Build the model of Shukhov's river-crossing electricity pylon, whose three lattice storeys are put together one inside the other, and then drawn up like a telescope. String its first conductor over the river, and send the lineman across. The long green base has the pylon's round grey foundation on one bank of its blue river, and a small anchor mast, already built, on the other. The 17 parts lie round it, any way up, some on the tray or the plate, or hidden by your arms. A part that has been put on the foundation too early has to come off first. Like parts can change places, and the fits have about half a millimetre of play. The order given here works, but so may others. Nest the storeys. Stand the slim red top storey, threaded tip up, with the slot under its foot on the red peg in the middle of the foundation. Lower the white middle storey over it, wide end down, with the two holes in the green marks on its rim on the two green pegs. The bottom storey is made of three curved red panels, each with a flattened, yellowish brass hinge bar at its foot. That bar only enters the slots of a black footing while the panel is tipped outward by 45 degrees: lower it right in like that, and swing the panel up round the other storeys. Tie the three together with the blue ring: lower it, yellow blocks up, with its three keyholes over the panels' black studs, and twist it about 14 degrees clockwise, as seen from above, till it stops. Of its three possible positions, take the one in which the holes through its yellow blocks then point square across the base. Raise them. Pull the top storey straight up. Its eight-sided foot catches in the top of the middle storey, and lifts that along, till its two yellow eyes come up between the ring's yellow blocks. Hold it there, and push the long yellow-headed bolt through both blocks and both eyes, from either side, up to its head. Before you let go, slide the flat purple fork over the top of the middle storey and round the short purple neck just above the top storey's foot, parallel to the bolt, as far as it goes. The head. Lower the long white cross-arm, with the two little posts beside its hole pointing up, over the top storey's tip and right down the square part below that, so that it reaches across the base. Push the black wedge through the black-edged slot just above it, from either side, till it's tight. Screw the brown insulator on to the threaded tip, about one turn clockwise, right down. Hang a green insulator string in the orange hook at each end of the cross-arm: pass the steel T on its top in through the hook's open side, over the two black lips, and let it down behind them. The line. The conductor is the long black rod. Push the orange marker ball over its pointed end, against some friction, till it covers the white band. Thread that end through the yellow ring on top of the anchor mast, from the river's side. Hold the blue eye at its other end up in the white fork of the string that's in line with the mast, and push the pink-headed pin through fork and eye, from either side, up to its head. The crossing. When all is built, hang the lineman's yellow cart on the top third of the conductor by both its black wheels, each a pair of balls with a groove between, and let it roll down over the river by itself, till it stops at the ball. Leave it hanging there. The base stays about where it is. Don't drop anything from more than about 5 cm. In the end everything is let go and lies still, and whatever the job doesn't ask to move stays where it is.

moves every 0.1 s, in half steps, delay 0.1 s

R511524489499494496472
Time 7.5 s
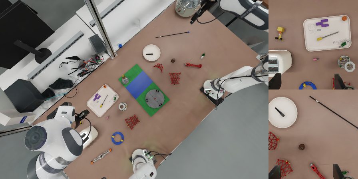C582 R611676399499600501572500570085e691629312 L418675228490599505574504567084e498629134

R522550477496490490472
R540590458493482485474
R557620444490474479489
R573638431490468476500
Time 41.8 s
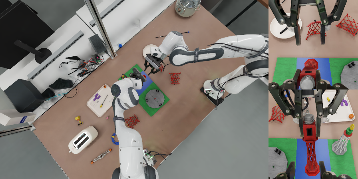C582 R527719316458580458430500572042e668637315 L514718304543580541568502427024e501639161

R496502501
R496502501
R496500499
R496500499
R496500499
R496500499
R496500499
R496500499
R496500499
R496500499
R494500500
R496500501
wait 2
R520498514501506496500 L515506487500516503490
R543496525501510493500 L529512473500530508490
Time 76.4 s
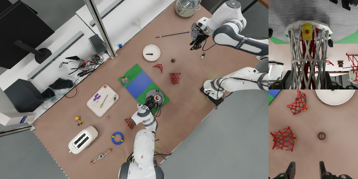C582 R619710367491599491507510599042e707627285 L558767267566550557434500576053e509640163

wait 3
L501506499
L501510499
L501516499
L501520499
L501520499
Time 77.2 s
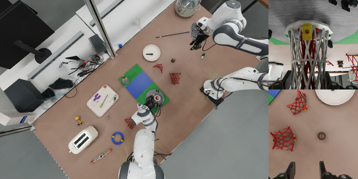C582 R619710367491599491507510599042e707627285 L558768267566550557434500576053e509641164

L501520501
L501520501
L501520501
L500516500
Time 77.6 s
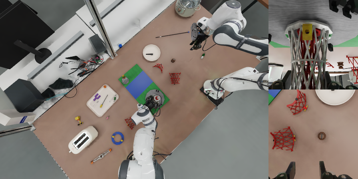C582 R619710367491599491507510599042e707627285 L558771267566549557435500576053e508642166

L500512500
L500506500
L501506499
L501506499
L501506499
L501506499
L501506499
L501506499
R479514493500510500492 L500504500500500500531
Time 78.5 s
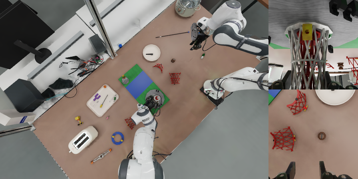C582 R619710367491599491507510599042e707627286 L558771267566549557434500576053e508642167

R456528485499522499492 L500500500500500500531
R420550473496538496492 L500500500500500500531
R395570462496550493500 L500498500500500500525
R375582457494560492500 L489486492500500500513
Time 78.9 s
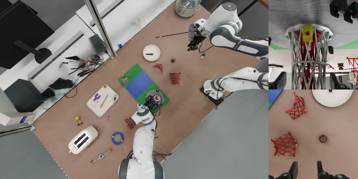C582 R612715364491599491521511597034e703627289 L558772267566550557435500576083e508642167

R364588454493566493500 L479476482
R359586455493568493500 L468468472
R359586458491568492500 L463458461
R372578465494560492500 L455446448
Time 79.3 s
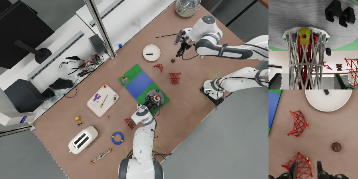C582 R592728355490599490554514583033e694627298 L555772267565550558433500575084e508642166

R384572473496554490500 L451438439
R406558482500544492500 L451436433
R423544487500536492500 L455438431
R452526495503522494500 L469448442
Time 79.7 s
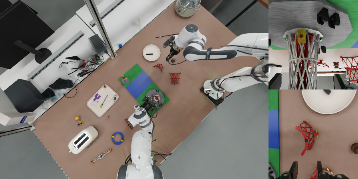C582 R577738351491599488573514566033e685630308 L548768263564549559433498575084e507639161

R473510499504512496500 L484458454
R489502503506504497500 L494468463
R497498503507502498500 L498474467497504497500
R501498501507500498500 L498478470497504497500
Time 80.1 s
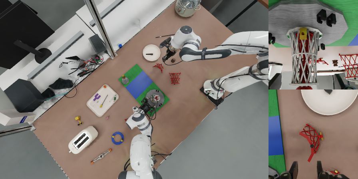C582 R573739351491599487577515562033e681631312 L547765260565549558434498575084e507636156

R501500501507500498500 L497478475
R501500499507500498500 L497480483
R501500499 L498484490
L503492497
